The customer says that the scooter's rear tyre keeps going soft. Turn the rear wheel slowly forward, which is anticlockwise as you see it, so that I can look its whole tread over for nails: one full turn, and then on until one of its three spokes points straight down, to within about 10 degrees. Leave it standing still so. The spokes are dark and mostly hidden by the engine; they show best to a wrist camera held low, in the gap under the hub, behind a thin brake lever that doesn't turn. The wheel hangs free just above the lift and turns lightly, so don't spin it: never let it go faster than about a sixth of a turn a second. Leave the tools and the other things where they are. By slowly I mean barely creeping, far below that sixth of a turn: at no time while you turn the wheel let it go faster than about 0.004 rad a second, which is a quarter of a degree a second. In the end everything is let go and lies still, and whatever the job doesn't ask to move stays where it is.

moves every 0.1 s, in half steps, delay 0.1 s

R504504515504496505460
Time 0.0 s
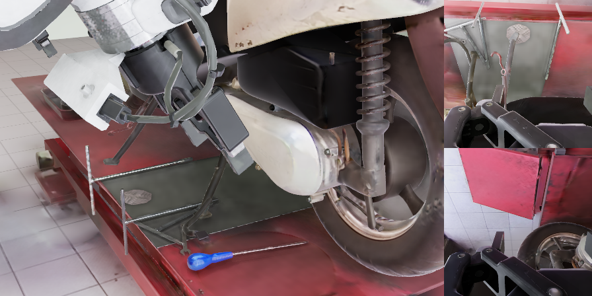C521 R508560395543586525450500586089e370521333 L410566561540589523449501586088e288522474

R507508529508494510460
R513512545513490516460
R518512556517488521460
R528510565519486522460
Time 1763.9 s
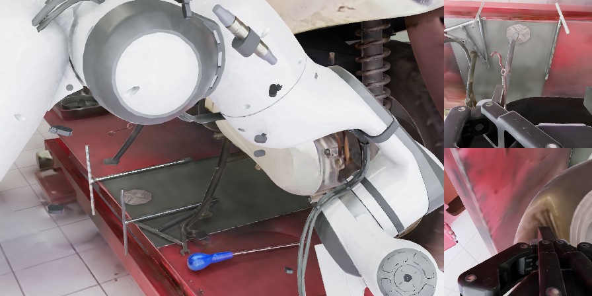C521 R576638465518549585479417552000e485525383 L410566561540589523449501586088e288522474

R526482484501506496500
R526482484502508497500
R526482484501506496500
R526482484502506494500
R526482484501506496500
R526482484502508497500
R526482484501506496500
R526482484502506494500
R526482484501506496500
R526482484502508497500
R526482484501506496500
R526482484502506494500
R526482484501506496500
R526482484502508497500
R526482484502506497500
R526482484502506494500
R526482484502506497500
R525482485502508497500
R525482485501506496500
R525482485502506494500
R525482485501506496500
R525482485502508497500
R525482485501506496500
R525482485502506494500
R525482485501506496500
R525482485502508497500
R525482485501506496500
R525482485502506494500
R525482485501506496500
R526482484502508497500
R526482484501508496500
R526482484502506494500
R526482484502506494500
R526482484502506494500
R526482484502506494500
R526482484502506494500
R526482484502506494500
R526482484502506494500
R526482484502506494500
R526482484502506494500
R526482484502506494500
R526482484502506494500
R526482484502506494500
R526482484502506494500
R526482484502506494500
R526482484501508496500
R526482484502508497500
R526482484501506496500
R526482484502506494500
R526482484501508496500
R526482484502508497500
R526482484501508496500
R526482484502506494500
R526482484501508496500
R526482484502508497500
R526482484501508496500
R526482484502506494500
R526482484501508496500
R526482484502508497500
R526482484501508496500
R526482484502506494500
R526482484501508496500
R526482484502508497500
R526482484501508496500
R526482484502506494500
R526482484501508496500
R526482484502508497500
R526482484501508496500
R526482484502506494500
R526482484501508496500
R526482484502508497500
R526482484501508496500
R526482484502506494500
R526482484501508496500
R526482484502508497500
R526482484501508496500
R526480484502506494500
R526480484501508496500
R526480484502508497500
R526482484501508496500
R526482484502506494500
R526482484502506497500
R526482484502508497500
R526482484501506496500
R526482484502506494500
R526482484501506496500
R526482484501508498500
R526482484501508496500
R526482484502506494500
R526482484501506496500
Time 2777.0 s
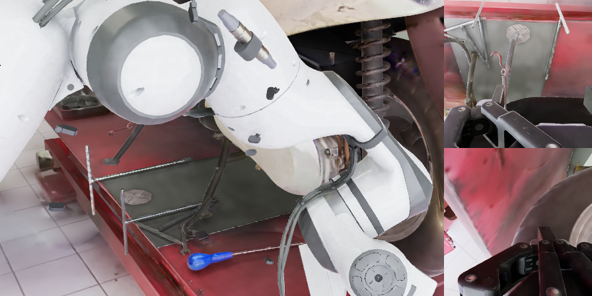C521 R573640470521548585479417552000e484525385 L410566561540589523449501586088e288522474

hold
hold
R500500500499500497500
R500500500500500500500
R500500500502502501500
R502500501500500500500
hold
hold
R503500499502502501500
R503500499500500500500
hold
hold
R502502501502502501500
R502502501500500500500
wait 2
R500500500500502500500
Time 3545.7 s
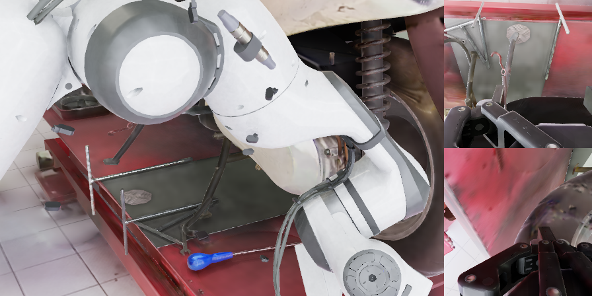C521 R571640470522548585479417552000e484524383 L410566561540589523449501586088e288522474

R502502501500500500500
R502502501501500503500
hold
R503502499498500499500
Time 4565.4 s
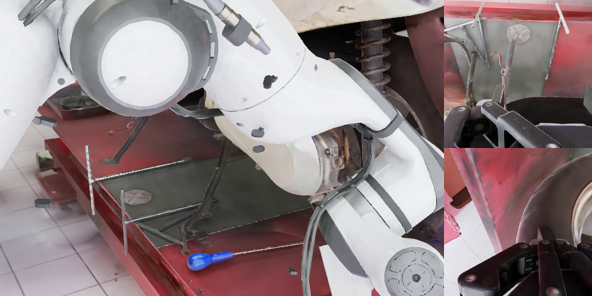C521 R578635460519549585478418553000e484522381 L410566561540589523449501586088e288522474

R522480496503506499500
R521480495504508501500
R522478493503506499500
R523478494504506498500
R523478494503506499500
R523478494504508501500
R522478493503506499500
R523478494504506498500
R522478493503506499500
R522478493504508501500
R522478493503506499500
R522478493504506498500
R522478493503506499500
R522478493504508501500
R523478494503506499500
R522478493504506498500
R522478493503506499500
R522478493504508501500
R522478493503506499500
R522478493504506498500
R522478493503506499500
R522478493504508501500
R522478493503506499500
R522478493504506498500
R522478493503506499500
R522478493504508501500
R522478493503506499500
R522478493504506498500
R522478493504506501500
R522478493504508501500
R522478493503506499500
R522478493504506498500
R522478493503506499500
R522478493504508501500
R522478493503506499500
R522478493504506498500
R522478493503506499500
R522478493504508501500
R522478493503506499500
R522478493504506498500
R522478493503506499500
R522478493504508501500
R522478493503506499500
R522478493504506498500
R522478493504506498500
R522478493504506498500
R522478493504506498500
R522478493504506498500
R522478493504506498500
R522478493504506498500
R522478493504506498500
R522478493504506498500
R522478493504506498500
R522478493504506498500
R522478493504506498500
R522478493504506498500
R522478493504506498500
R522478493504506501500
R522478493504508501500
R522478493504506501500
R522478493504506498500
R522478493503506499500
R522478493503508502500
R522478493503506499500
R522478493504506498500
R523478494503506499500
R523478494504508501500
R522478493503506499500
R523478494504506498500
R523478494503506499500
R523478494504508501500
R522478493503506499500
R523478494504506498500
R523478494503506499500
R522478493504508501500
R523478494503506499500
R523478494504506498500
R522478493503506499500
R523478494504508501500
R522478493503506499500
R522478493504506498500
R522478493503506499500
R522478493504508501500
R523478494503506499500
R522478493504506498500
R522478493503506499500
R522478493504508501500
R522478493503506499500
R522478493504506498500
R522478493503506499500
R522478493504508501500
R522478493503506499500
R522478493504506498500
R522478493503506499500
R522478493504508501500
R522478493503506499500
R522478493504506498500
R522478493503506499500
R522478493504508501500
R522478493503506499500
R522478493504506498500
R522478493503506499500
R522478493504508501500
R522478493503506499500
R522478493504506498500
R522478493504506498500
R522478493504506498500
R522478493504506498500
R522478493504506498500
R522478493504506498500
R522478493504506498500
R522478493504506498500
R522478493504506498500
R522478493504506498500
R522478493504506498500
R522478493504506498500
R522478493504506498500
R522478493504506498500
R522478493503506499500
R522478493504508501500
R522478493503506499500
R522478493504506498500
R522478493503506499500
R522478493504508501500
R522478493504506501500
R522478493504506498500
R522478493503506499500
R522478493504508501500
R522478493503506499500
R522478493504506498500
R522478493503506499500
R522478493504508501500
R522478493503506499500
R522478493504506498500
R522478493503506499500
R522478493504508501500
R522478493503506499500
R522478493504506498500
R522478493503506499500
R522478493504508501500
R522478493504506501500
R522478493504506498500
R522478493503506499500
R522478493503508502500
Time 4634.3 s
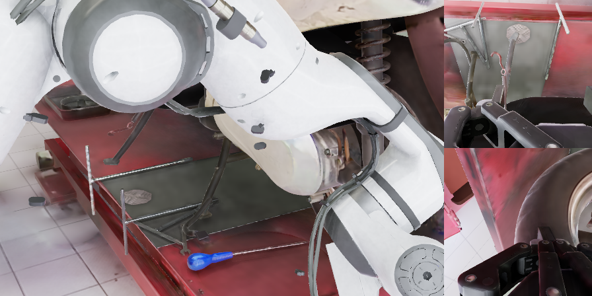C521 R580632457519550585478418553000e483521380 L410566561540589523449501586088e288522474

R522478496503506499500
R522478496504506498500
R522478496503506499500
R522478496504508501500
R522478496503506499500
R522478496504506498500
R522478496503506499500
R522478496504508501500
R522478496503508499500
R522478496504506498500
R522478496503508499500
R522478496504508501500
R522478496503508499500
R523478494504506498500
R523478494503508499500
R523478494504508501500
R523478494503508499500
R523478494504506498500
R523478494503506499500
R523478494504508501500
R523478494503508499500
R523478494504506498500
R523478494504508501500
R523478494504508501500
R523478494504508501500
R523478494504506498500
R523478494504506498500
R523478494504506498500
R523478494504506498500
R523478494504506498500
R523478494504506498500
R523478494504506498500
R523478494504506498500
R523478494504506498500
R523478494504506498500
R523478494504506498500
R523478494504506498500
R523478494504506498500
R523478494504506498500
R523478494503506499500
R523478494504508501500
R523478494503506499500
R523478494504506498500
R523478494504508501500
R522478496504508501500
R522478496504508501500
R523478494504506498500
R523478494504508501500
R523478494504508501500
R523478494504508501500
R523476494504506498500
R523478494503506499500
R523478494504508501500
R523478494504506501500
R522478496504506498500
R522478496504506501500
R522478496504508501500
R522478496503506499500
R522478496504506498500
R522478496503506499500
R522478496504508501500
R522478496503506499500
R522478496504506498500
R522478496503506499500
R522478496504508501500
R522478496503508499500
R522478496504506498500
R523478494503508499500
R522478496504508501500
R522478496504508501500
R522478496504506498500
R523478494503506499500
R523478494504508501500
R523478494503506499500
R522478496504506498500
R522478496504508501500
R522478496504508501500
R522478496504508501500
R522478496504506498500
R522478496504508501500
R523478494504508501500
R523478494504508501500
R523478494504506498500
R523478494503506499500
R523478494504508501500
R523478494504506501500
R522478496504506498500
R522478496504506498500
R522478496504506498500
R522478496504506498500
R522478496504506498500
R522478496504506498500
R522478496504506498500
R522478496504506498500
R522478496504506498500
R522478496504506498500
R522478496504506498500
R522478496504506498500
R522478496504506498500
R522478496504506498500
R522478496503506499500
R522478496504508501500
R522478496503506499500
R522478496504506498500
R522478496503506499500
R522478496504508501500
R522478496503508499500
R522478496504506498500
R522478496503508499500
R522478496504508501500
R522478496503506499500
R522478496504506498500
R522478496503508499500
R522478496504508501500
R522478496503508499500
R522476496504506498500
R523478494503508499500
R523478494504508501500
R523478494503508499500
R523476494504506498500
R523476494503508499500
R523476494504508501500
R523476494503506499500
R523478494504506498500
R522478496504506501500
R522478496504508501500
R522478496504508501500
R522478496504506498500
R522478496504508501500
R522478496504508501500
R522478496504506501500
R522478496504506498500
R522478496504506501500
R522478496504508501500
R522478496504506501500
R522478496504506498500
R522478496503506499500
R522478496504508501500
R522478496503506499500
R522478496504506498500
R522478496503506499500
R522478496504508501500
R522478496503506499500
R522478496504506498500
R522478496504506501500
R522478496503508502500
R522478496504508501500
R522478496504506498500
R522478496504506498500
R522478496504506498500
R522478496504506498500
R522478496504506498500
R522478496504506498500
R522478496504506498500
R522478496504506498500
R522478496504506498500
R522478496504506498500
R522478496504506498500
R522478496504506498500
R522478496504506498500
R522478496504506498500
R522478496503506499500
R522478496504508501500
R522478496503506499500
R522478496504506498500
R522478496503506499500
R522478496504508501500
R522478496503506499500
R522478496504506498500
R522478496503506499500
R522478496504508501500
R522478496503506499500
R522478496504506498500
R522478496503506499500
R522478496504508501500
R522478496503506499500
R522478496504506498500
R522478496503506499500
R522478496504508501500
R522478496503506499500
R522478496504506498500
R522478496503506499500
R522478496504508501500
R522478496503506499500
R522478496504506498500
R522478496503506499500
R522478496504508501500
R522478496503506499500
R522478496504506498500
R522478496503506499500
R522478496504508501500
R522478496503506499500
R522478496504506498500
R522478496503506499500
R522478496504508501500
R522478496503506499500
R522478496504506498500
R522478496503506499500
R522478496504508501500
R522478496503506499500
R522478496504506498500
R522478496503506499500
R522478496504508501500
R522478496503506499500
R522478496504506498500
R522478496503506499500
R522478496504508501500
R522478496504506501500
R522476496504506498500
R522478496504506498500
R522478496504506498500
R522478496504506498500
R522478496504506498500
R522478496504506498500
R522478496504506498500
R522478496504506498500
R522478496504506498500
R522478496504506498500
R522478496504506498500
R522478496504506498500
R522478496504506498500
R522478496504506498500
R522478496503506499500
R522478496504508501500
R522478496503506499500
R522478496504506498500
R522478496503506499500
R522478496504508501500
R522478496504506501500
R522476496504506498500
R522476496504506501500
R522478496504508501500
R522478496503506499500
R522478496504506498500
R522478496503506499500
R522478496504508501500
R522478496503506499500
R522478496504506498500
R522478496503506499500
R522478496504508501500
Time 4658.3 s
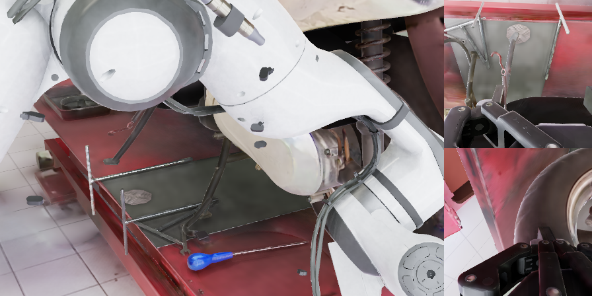C521 R580631456519550585478418553000e483521379 L410566561540589523449501586088e288522474

R522478496503506499500
R522478496504506498500
R522478496504506501500
R522478496504508501500
R522478496504506501500
R522478496504506498500
R522478496503506499500
R522478496504508501500
R522478496503506499500
R522478496504506498500
R522478496503506499500
R522478496504508501500
R522478496503506499500
R522478496504506498500
R522478496504506501500
R522478496504508501500
R522478496504506501500
R522478496504506498500
R522478496503506499500
R522478496504508501500
R522478496503506499500
R522478496504506498500
R522478496503506499500
R522478496504508501500
R522478496503506499500
R522478496504506498500
R522478496504506501500
R522478496504508501500
R522478496504506501500
R522478496504506498500
R522478496504506498500
R522478496504506498500
R522478496504506498500
R522478496504506498500
R522478496504506498500
R522478496504506498500
R522478496504506498500
R522478496504506498500
R522478496504506498500
R522478496504506498500
R522478496504506498500
R522478496504506498500
R522478496504506498500
R522478496503506499500
R522478496504508501500
R522478496503506499500
R522478496504506498500
R522478496503506499500
R522478496504508501500
R522478496503508499500
R522478496504506498500
R522478496504508501500
R522478496504508501500
R522478496504508501500
R522478496504506498500
R522478496503506499500
R522478496504508501500
R522478496503506499500
R522478496504506498500
R522478496503506499500
R522478496504508501500
R522478496504508501500
R522478496504506498500
R522478496504506501500
R522478496504508501500
R522478496503506499500
R522478496504506498500
R522478496503506499500
R522478496504508501500
R522478496503508499500
R522478496504506498500
R522478496503508499500
R522478496504508501500
R522478496503508499500
R522478496504506498500
R522476496503508499500
R522476496504508501500
R522476496503508499500
R522476496504506498500
R522476496503506499500
R522476496504508501500
R522478496504506501500
R522478496504506498500
R522478496504506501500
R522478496504508501500
R522478496503506499500
R522478496504506498500
R522478496503506499500
R522478496504508501500
R522478496503506499500
R522478496504506498500
R522478496504506498500
R522478496504506498500
R522478496504506498500
R522478496504506498500
R522478496504506498500
R522478496504506498500
R522478496504506498500
R522478496504506498500
R522478496504506498500
R522478496504506498500
R522478496504506498500
R522478496504506498500
R522478496504506498500
R522478496504506501500
R522478496504508501500
R522478496504506501500
R522478496504506498500
R522478496503506499500
R522478496504508501500
R522478496503506499500
R522478496504506498500
R522478496503506499500
R522478496504508501500
R522478496503508499500
R522478496504506498500
R522478496503508499500
R522478496504508501500
R522478496503508499500
R522478496504506498500
R522478496503508499500
R522478496504508501500
R522478496503508499500
R522478496504506498500
R522478496503508499500
R522478496504508501500
R522478496503506499500
R522478496504506498500
R522478496503506499500
R522478496504508501500
R522478496504508501500
R522478496504506498500
R522478496504508501500
R522478496504508501500
R522478496504508501500
R522478496504506498500
R522478496503506499500
R522478496504508501500
R522478496503506499500
R522478496504506498500
R522478496503506499500
R522478496504508501500
R522478496504506501500
R522478496504506498500
R522478496504506501500
R522478496504508501500
R522478496503506499500
R522478496504506498500
R522478496503506499500
R522478496504508501500
R522478496503508499500
R522478496504506498500
R522478496504506498500
R522478496504506498500
R522478496504506498500
R522478496504506498500
R522478496504506498500
R522478496504506498500
R522478496504506498500
R522478496504506498500
R522478496504506498500
R522478496504506498500
R522478496504506498500
R522478496504506498500
R522478496504506498500
R522478496503508499500
R522478496504508501500
R522478496503508499500
R522478496504506498500
R522478496503508499500
R522478496504508501500
R522478496503508499500
R522478496504506498500
R522478496503508499500
R522478496504508501500
R522476496503508499500
R522476496504506498500
R522476496503508499500
R522476496504508501500
R522478496503506499500
R522476496504506498500
R522478496503506499500
R522478496504508501500
R522478496504506501500
R522478496504506498500
R522478496504506501500
R522478496504508501500
R522478496503506499500
R522478496504506498500
R522478496503506499500
R522478496504508501500
R522478496503506499500
R522478496504506498500
R522478496504508501500
R522478496503508502500
R522478496504508501500
R522478496504506498500
R522478496503506499500
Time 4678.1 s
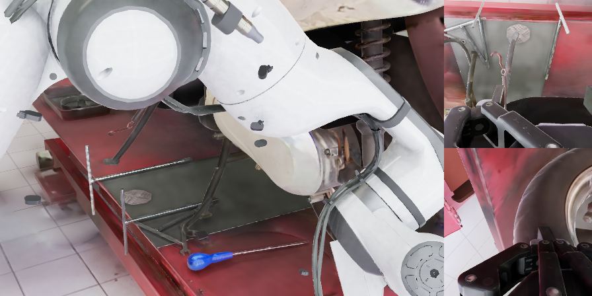C521 R581630455519550585478418553000e482520379 L410566561540589523449501586088e288522474

R522478496504508501500
R522478496503506499500
R522478496504506498500
R522478496503506499500
R522478496504508501500
R522478496503506499500
R522478496504506498500
R522478496503506499500
R522478496504508501500
R522478496503506499500
R522478496504506498500
R522478496503506499500
R522478496504508501500
R522478496503506499500
R522478496504506498500
R522478496504506498500
R522478496504506498500
R522478496504506498500
R522478496504506498500
R522478496504506498500
R522478496504506498500
R522478496504506498500
R522478496504506498500
R522478496504506498500
R522478496504506498500
R522478496504506498500
R522478496504506498500
R522478496504506498500
R522478496503506499500
R522478496504508501500
R522478496503506499500
R522478496504506498500
R522478496503506499500
R522478496504508501500
R522478496503506499500
R522478496504506498500
R522478496503506499500
R522478496504508501500
R522478496503506499500
R522478496504506498500
R522478496504506501500
R522478496504508501500
R522478496504506501500
R522478496504506498500
R522478496503506499500
R522478496504508501500
R521478497503506499500
R521478497504506498500
R521478497503506499500
R522478496504508501500
R522478496503506499500
R521478497504506498500
R522478496503506499500
R522478496504508501500
R521478497504506501500
R521478497504506498500
R521478497504506501500
R521478497504508501500
R521478497504506501500
R522478496504506498500
R522478496503506499500
R522478496504508501500
R522478496503506499500
R522478496504506498500
R522478496504506501500
R521478497504508501500
R521478497504506501500
R521478497504506498500
R521478497503506499500
R521478497504508501500
R521478497503506499500
R521478497504506498500
R521478497503506499500
R522478496504508501500
R522478496504506501500
R522478496504506498500
R521478497504506498500
R521478497504506498500
R521478497504506498500
R521478497504506498500
R521478497504506498500
R521478497504506498500
R521478497504506498500
R521478497504506498500
R521478497504506498500
R521478497504506498500
R521478497504506498500
R521478497504506498500
R521478497504506498500
R521478497503506499500
R521478497504508501500
R521478497503506499500
R521478497504506498500
R521478497503506499500
R521478497504508501500
R521478497503506499500
R522478496504506498500
R521478497503506499500
R521478497504508501500
R521478497503506499500
R522478496504506498500
R522478496503506499500
R522478496504508501500
R522478496503506499500
R521478497504506498500
R521478497503506499500
R521478497504508501500
R521478497504506501500
R521478497504506498500
R522478496504506501500
R522478496504508501500
R522478496504506501500
R521478497504506498500
R521478497503506499500
R521478497504508501500
R521478497503506499500
R521478497504506498500
R521478497503506499500
R521478497504508501500
R521478497503506499500
R522478496504506498500
R522478496503506499500
R521478497504508501500
R522478496503506499500
R521478497504506498500
R521478497503506499500
R521478497504508501500
R521478497503508499500
R522478496504506498500
R522478496503508499500
R521478497504508501500
R522478496503508499500
R522478496504506498500
R522478496503508499500
R522478496504508501500
R522478496503508499500
R522478496504506498500
R522478496504506498500
R522478496504506498500
R522478496504506498500
R522478496504506498500
R522478496504506498500
R522478496504506498500
R522478496504506498500
R522478496504506498500
R522478496504506498500
R522478496504506498500
R522478496504506498500
R522478496504506498500
R522478496504506498500
R522478496503508499500
R522478496504508501500
R522478496503508499500
R522478496504506498500
R522478496503508499500
R522478496504508501500
R522478496503508499500
R522478496504506498500
R522478496503506499500
R522478496504508501500
R522478496503508499500
R522478496504506498500
R522478496504508501500
R522478496504508501500
R522478496504508501500
R522478496504506498500
R522478496503506499500
R522478496504508501500
R522478496503506499500
R522478496504506498500
R522478496504506501500
R522478496504508501500
R522478496504508501500
R522478496504506498500
R522478496503506499500
R522478496504508501500
R522478496503506499500
R522478496504506498500
R522478496503508499500
R521478497504508501500
R521478497504508501500
R522478496504506498500
R522478496503508499500
R522478496504508501500
R522478496503508499500
R522478496504506498500
R522478496503508499500
R522478496504508501500
R522478496503508499500
R522478496504506498500
R522478496503508499500
R522478496504508501500
R522478496503506499500
R522478496504506498500
R522478496503506499500
R522478496504508501500
R522478496504508501500
R522478496504506498500
R522478496504506498500
R522478496504506498500
R522478496504506498500
R522478496504506498500
R522478496504506498500
R522478496504506498500
R522478496504506498500
R522478496504506498500
R522478496504506498500
R522478496504506498500
R522478496504506498500
R522478496504506498500
R522478496504506498500
R522478496504508501500
R522478496504508501500
R522478496504508501500
R522478496504506498500
R522478496503506499500
R522478496504508501500
R522478496503506499500
R522478496504506498500
R522478496504506501500
R522478496504508501500
R522478496504508501500
R522478496504506498500
R522478496503506499500
R521478497504508501500
R521478497503506499500
R521478497504506498500
R521478497503508499500
R522478496504508501500
R522478496503508499500
R521478497504506498500
R522478496503506499500
R522478496504508501500
R522478496503508499500
R521478497504506498500
R521478497504508501500
R521478497504508501500
R522478496504508501500
R522478496504506498500
R522478496503506499500
R522478496504508501500
R522478496503506499500
R522478496504506498500
R522478496504508501500
R521478497504508501500
R521478497504508501500
R522478496504506498500
R522478496504506501500
R522478496504508501500
R521478497503506499500
R521478497504506498500
R521478497503506499500
R521478497504508501500
R521478497503506499500
R521478497504506498500
R521478497503506499500
R521478497504508501500
R521478497503508499500
R521478497504506498500
R521478497504506498500
R521478497504506498500
R521478497504506498500
R521478497504506498500
R521478497504506498500
R521478497504506498500
R521478497504506498500
R521478497504506498500
R521478497504506498500
R521478497504506498500
R521478497504506498500
R521478497504506498500
R521478497504506498500
R521478497503508499500
R521478497504508501500
R522478496503508499500
R522478496504506498500
R522478496503506499500
R522478496504508501500
R522478496503508499500
R521478497504506498500
R521478497503508499500
R522478496504508501500
R522478496503508499500
R522478496504506498500
R522478496503508499500
R522478496504508501500
R522478496503508499500
R522478496504506498500
R522478496503508499500
R522478496504508501500
R522478496503508499500
R522478496504506498500
R522478496503506499500
R522478496504508501500
R522478496503508499500
R522478496504506498500
R522478496504508501500
R522478496504508501500
R522478496504508501500
R522478496504506498500
R522478496503506499500
R522478496504508501500
R522478496503506499500
R522478496504506498500
R522478496504506501500
R522478496504508501500
R522478496504508501500
R521478497504506498500
R521478497503506499500
R521478497504508501500
R521478497503506499500
R521478497504506498500
R522478496503506499500
R522478496504508501500
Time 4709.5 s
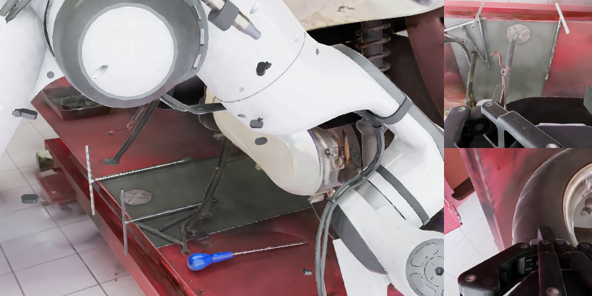C521 R581628454519549585478418553000e482520378 L410566561540589523449501586088e288522474

R521478497503508499500
R521478497504506498500
R521478497503508499500
R522478496504508501500
R521478497503508499500
R521478497504506498500
R522478496504506498500
R521478497504506498500
R521478497504506498500
R521478497504506498500
R522478496504506498500
R521478497504506498500
R521478497504506498500
R521478497504506498500
R522478496504506498500
R521478497504506498500
R521478497504506498500
R522478496504506498500
R521478497504506498500
R521478497503508499500
R521478497504508501500
R522478496503508499500
R522478496504506498500
R522478496503506499500
R522478496504508501500
R522478496504508501500
R522478496504506498500
R522478496503506499500
R522478496504508501500
R522478496504506501500
R521478497504506498500
R521478497504506501500
R521478497504508501500
R521478497503506499500
R521478497504506498500
R521478497503506499500
R521478497504508501500
R521478497503508499500
R521478497504506498500
R521478497503506499500
R521478497504508501500
R521478497503506499500
R521478497504506498500
R521478497503506499500
R521478497504508501500
R521478497504508501500
R521478497504506498500
R522478496503508499500
R521478497504508501500
R522478496503506499500
R522478496504506498500
R522478496503506499500
R521478497504508501500
R521478497504508501500
R521478497504506498500
R521478497504508501500
R521478497504508501500
R521478497504508501500
R521478497504506498500
R521478497504506501500
R522478496504508501500
R522478496504506501500
R521478497504506498500
R521478497503506499500
R521478497504508501500
R521478497503506499500
R521478497504506498500
R521478497504506498500
R521478497504506498500
R521478497504506498500
R521478497504506498500
R521478497504506498500
R521478497504506498500
R521478497504506498500
R521478497504506498500
R521478497504506498500
R521478497504506498500
R521478497504506498500
R521478497504506498500
R521478497504506498500
R521478497503506499500
R521478497504508501500
R521478497503506499500
R521478497504506498500
R521478497503506499500
R521478497504508501500
R521478497503508499500
R521478497504506498500
R521478497503508499500
R521478497504508501500
R521478497503508499500
R522478496504506498500
R522478496503508499500
R521478497504508501500
R521478497503506499500
R522478496504506498500
R522478496503506499500
R522478496504508501500
R522478496503508499500
R521478497504506498500
R521478497504508501500
R522478496504508501500
R522478496504508501500
R521478497504506498500
R521478497503506499500
R522478496504508501500
R522478496503506499500
R522478496504506498500
R522478496503506499500
R521478497504508501500
R521478497504508501500
R521478497504506498500
R521478497504508501500
R521478497504508501500
R521478497504508501500
R521478497504506498500
R521478497504506501500
R521478497504508501500
R521478497504506501500
R521478497504506498500
R521478497503506499500
R522478496504508501500
R522478496503506499500
R521478497504506498500
R521478497503506499500
R521478497504508501500
R521478497504508501500
R521478497504506498500
R521478497504506498500
R521478497504506498500
R521478497504506498500
R521478497504506498500
R521478497504506498500
R521478497504506498500
R521478497504506498500
R521478497504506498500
R521478497504506498500
R521478497504506498500
R521478497504506498500
R521478497504506498500
R521478497504506498500
R521478497504506501500
R521478497504508501500
R521478497504506501500
R521478497504506498500
R521478497503506499500
R521478497504508501500
R522478496503506499500
R522478496504506498500
R521478497503506499500
R521478497504508501500
R521478497504508501500
R521478497504506498500
R521478497504508501500
R521478497504508501500
R521478497504508501500
R521478497504506498500
R521478497503506499500
R522478496504508501500
R521478497503506499500
R521478497504506498500
R521478497504506501500
R521478497504508501500
R521478497504506501500
R521478497504506498500
R521478497503506499500
R521478497504508501500
R521478497503506499500
R521478497504506498500
R521478497503506499500
R521478497504508501500
R521478497504506501500
R521478497504506498500
R521478497504506501500
R521478497504508501500
R521478497504506501500
R521478497504506498500
R521478497503506499500
R522478496504508501500
R521478497503506499500
R521478497504506498500
R522478496503506499500
R521478497504508501500
R521478497504506501500
R521478497504506498500
R521478497504506501500
R521478497504508501500
R521478497504506501500
R521478497504506498500
R521478497504506498500
R521478497504506498500
R521478497504506498500
R521478497504506498500
R521478497504506498500
R521478497504506498500
R521478497504506498500
R521478497504506498500
R521478497504506498500
R521478497504506498500
R521478497504506498500
R521478497504506498500
R521478497504506498500
R521478497503506499500
R521478497504508501500
R521478497503506499500
R521478497504506498500
R521478497503506499500
R521478497504508501500
R521478497504508501500
R521478497504506498500
R521478497503506499500
R521478497504508501500
R521478497503506499500
R521478497504506498500
R521478497504508501500
R521478497504508501500
R521478497504508501500
R521478497504506498500
R521478497503506499500
R522478496504508501500
R521478497503506499500
R521478497504506498500
R521478497504506501500
R521478497504508501500
R521478497504506501500
R521478497504506498500
R521478497503506499500
R521478497504508501500
R521478497503506499500
R521478497504506498500
R521478497503506499500
R521478497504508501500
R521478497504506501500
R521478497504506498500
R521478497504506501500
R521478497504508501500
R521478497503506499500
R521478497504506498500
R521478497503506499500
R521478497504508501500
R521478497504508501500
R521478497504506498500
R521478497503506499500
R521478497504508501500
R521478497503506499500
R521478497504506498500
R521478497504506501500
R521478497504508501500
R521478497504508501500
R521478497504506498500
R521478497504506498500
R521478497504506498500
R521478497504506498500
R521478497504506498500
R521478497504506498500
R521478497504506498500
R521478497504506498500
R521478497504506498500
R521478497504506498500
R521478497504506498500
R521478497504506498500
R521478497504506498500
R521478497504506498500
R521478497503506499500
R521478497504508501500
R521478497503506499500
R521478497504506498500
R521478497503506499500
R521478497504508501500
R521478497504508501500
R521478497504506498500
R521478497504506501500
R521478497504508501500
R521478497503506499500
R521478497504506498500
R521478497503506499500
R521478497504508501500
R521478497503506499500
R521478497504506498500
R521478497504506501500
R521478497504508501500
R521478497504508501500
R521478497504506498500
R521478497503506499500
R521478497504508501500
R521478497503506499500
R521478497504506498500
R521478497503506499500
R521478497504508501500
R521478497504508501500
R521478497504506498500
R521478497504506501500
R521478497504508501500
R521478497504506501500
R521478497504506498500
R521478497503506499500
R521478497504508501500
R521478497503506499500
R521478497504506498500
R521478497503506499500
R521478497504508501500
R521478497503506499500
R521478497504506498500
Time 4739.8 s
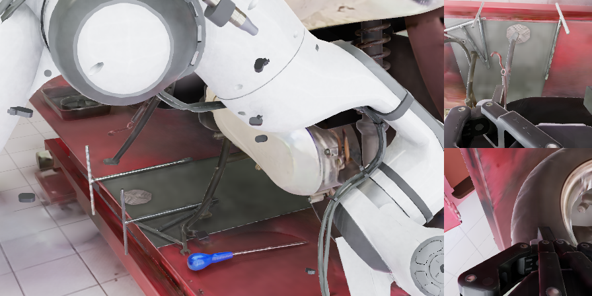C521 R582627453519550585478418553000e482519378 L410566561540589523449501586088e288522474

R521478497504508501500
R521478497504508501500
R521478497504508501500
R521478497504506498500
R521478497503506499500
R521478497504508501500
R521478497503506499500
R521478497504506498500
R521478497504506498500
R521478497504506498500
R521478497504506498500
R521478497504506498500
R521478497504506498500
R521478497504506498500
R521478497504506498500
R521478497504506498500
R521478497504506498500
R521478497504506498500
R521478497504506498500
R521478497504506498500
R521478497504506498500
R521478497504506501500
R521478497504508501500
R521478497504508501500
R521478497504506498500
R521478497503506499500
R521478497504508501500
R521478497503506499500
R521478497504506498500
R521478497504506501500
R521478497504508501500
R521478497504508501500
R521478497504506498500
R521478497503506499500
R521478497504508501500
R521478497503506499500
R521478497504506498500
R521478497503506499500
R521478497504508501500
R521478497504508501500
R521478497504506498500
R521478497504506501500
R521478497504508501500
R521478497503506499500
R521478497504506498500
R521478497503506499500
R521478497504508501500
R521478497503506499500
R521478497504506498500
R521478497504506501500
R521478497504508501500
R521478497504508501500
R521478497504506498500
R521478497503506499500
R521478497504508501500
R521478497503506499500
R521478497504506498500
R521478497504506501500
R521478497504508501500
R521478497504508501500
R521478497504506498500
R521478497503506499500
R521478497504508501500
R521478497503506499500
R521478497504506498500
R521478497503506499500
R521478497504508501500
R521480497504508501500
R521480497504506498500
R521480497504506498500
R521480497504506498500
R521480497504506498500
R521480497504506498500
R521480497504506498500
R521480497504506498500
R521480497504506498500
R521480497504506498500
R521480497504506498500
R521480497504506498500
R521480497504506498500
R521480497504506498500
R521480497504506498500
R521478497504506501500
R521478497504508501500
R521478497504508501500
R521480497504506498500
R521480497503506499500
R521478497504508501500
R521478497503506499500
R521478497504506498500
R521478497503506499500
R521480497504508501500
R521480497503506499500
R521480497504506498500
R521480497504506501500
R521478497504508501500
R521478497504506501500
R521480497504506498500
R521478497503506499500
R521480497504508501500
R521480497503506499500
R521480497504506498500
R521480497503506499500
R521478497504508501500
R521478497503506499500
R521478497504506498500
R521478497503506499500
R521480497504508501500
R521480497504508501500
R521480497504506498500
R521480497504508501500
R521478497504508501500
R521478497504508501500
R521478497504506498500
R521478497503506499500
R521478497504508501500
R521478497503506499500
R521478497504506498500
R521478497504506501500
R521480497504508501500
R521480497504508501500
R521480497504506498500
R521480497504508501500
R521478497504508501500
R521480497504508501500
R521480497504506498500
R521478497503506499500
R521478497504508501500
R521478497503506499500
R521480497504506498500
R521480497504506498500
R521480497504506498500
R521480497504506498500
R521480497504506498500
R521480497504506498500
R521480497504506498500
R521480497504506498500
R521480497504506498500
R521480497504506498500
R521480497504506498500
R521480497504506498500
R521480497504506498500
R521480497504506498500
R521480497504508501500
R521478497504508501500
R521478497504508501500
R521478497504506498500
R521478497503506499500
R521478497504508501500
R521478497504506501500
R521480497504506498500
R521478497504506501500
R521480497504508501500
R521480497503506499500
R521480497504506498500
R521480497503506499500
R521480497504508501500
R521480497503506499500
R521480497504506498500
R521478497503506499500
R521478497504508501500
R521478497503506499500
R521480497504506498500
R521480497503506499500
R521480497504508501500
R521480497504508501500
R521480497504506498500
R521478497504508501500
R521478497504508501500
R521478497504508501500
R521478497504506498500
R521478497503506499500
R521478497504508501500
R521478497503506499500
R521478497504506498500
R521478497504506501500
R521478497504508501500
R521478497504506501500
R521480497504506498500
R521480497503506499500
R521480497504508501500
R521480497503506499500
R521480497504506498500
R521480497503506499500
R521480497504508501500
R521480497503506499500
R521480497504506498500
R521478497503506499500
R521478497504508501500
R521478497503506499500
R521480497504506498500
R521480497504506498500
R521480497504506498500
R521480497504506498500
R521480497504506498500
R521480497504506498500
R521480497504506498500
R521480497504506498500
R521480497504506498500
R521480497504506498500
R521480497504506498500
R521480497504506498500
R521480497504506498500
R521480497504506498500
R521480497504508501500
R521480497504508501500
R521480497504508501500
R521480497504506498500
R521480497503508499500
R521478497504508501500
R521478497503508499500
R521478497504506498500
R521478497503506499500
R521478497504508501500
R521478497503508499500
R521480497504506498500
R521480497504508501500
R521478497504508501500
R521478497504508501500
R521478497504506498500
R521478497503506499500
R521478497504508501500
R521478497503506499500
R521478497504506498500
R521478497504506501500
R521480497504508501500
R521480497504506501500
R521480497504506498500
R521480497504506501500
R521480497504508501500
R521480497503506499500
R521480497504506498500
R521480497503506499500
R521480497503508502500
R521480497503508499500
R521480497504506498500
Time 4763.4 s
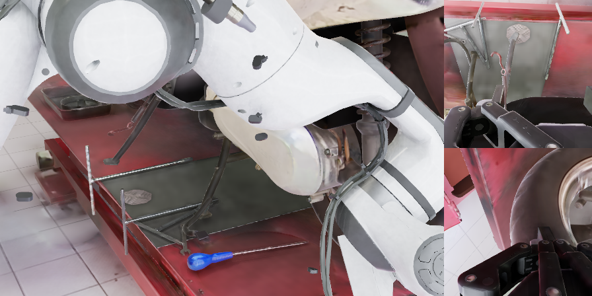C521 R582626452519549585478418553000e481519377 L410566561540589523449501586088e288522474

R521480497503506499500
R521480497504508501500
R521480497503506499500
R521480497504506498500
R521478497503506499500
R521478497504508501500
R521478497503506499500
R521480497504506498500
R521480497503506499500
R521480497504508501500
R521480497503506499500
R521480497504506498500
R521480497503506499500
R521478497504508501500
R521478497503506499500
R521480497504506498500
R521480497504506498500
R521480497504506498500
R521480497504506498500
R521480497504506498500
R521480497504506498500
R521480497504506498500
R521480497504506498500
R521480497504506498500
R521480497504506498500
R521480497504506498500
R521480497504506498500
R521480497504506498500
R521480497504506498500
R521480497503506499500
R521480497504508501500
R521480497503506499500
R521480497504506498500
R521478497503506499500
R521478497504508501500
R521478497503506499500
R521480497504506498500
R521480497503506499500
R521480497504508501500
R521480497503506499500
R521480497504506498500
R521480497503506499500
R521480497504508501500
R521480497503506499500
R521480497504506498500
R521478497503506499500
R521478497504508501500
R521478497503506499500
R521480497504506498500
R521480497503506499500
R521480497504508501500
R521480497503506499500
R521480497504506498500
R521480497503506499500
R521478497504508501500
R521478497503506499500
R521478497504506498500
R521478497503506499500
R521480497504508501500
R521480497504506501500
R521480497504506498500
R521480497504506501500
R520480499504508501500
R521480497504506501500
R521480497504506498500
R521480497504506501500
R521480497504508501500
R520480499504506501500
R520480499504506498500
R521480497504506501500
R521480497504508501500
R521480497504506501500
R521480497504506498500
R521480497503506499500
R521480497504508501500
R521480497503506499500
R521480497504506498500
R521480497504506498500
R521480497504506498500
R521480497504506498500
R521480497504506498500
R521480497504506498500
R521480497504506498500
R521480497504506498500
R521480497504506498500
R521480497504506498500
R521480497504506498500
R521480497504506498500
R521480497504506498500
R521480497504506498500
R521480497503506499500
R521478497504508501500
R521480497503506499500
R521480497504506498500
R521478497503506499500
R521478497504508501500
R521478497503506499500
R521480497504506498500
R521480497504506501500
R521480497504508501500
R520480499504506501500
R520480499504506498500
R520480499504506501500
R521480497503508502500
R521480497504506501500
R521480497504506498500
R521480497503506499500
